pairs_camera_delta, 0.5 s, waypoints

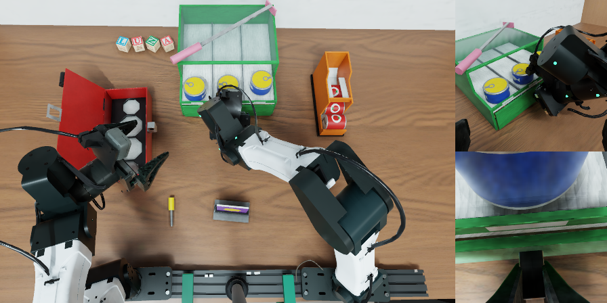R 2 -98 817, -4 -43 90, 100 -2 3, 14. L -159 -22 585, 68 -59 43, 71 67 -21, 94. Camera 785, 3 -32 -95

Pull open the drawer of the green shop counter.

R: position x=+4 y=+90 z=-30 rotation rx=+0.0 ry=+0.3 rz=-0.3 grip=-14 | L: position x=+0 y=+0 z=+0
